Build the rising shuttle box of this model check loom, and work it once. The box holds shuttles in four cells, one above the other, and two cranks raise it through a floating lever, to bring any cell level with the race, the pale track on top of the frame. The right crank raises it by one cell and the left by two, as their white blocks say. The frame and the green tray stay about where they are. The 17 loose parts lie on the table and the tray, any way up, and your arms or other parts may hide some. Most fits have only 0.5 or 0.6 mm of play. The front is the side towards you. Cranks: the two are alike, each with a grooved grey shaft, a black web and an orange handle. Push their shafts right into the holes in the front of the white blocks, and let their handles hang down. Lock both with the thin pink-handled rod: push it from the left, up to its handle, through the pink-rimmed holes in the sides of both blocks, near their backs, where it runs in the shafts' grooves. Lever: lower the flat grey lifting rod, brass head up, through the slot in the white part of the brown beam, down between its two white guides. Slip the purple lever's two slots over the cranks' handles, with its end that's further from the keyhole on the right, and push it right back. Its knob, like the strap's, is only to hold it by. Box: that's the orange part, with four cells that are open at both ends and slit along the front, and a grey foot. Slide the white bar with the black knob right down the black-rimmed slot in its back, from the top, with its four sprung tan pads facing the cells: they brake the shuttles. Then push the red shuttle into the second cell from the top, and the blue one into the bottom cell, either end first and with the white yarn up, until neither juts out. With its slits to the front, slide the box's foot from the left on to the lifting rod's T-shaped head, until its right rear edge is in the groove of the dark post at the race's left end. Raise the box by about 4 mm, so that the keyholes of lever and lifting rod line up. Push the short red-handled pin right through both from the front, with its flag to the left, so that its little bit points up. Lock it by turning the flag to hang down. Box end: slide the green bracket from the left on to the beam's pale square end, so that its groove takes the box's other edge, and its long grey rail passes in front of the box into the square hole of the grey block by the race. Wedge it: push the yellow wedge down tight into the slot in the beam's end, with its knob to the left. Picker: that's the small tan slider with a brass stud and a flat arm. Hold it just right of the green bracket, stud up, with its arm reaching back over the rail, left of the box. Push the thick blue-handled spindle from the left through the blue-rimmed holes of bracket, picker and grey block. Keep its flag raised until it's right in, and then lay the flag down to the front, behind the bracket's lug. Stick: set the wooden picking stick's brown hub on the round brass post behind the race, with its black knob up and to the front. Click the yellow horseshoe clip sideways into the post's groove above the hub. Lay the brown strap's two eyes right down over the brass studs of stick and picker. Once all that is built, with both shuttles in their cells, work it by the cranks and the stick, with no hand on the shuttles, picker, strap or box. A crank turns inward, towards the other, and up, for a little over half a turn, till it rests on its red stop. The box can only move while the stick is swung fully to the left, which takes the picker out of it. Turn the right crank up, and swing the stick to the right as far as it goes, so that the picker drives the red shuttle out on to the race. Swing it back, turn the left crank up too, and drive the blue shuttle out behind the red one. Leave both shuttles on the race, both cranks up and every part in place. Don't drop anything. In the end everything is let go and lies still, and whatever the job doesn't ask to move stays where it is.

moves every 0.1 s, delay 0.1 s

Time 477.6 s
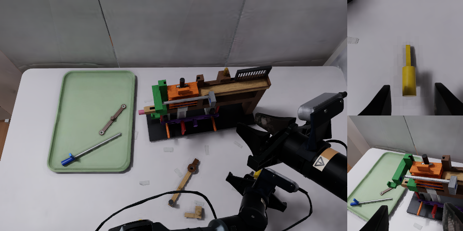C566 R532619301440543567580531552045 L560699292535570562586501449036

R497502500 L500499502
R497502500 L500499502
R497502500 L500499502
R498502500
R498502501
R497502500
R497502500
R497502500
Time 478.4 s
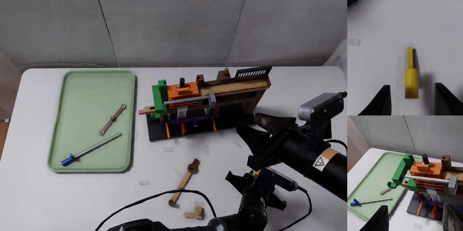C566 R532619301440543567580531552045 L560699293535570562586501450036

R497502500
R498502500 L503508504
R498502501 L506518508
R497502500 L507521510499501500500
R497502500 L506519510
R497502500 L505512508
R497502500 L505507506
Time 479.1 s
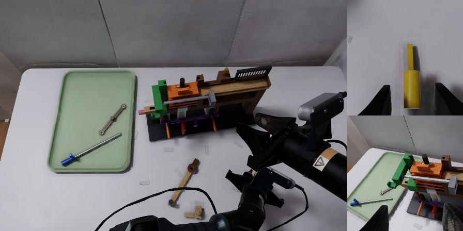C566 R532619301440543567580531552045 L561706296535571561586501449036

R497502500 L504502503
R498502501 L503500500
R497502500 L503498500
R497502500 L502498500
R497502500 L502498500
R498502500 L502498500
R498502500 L502498500
R497502500 L502498500
R497502500 L502498500
R497502500 L502498500
R498502500 L501499500
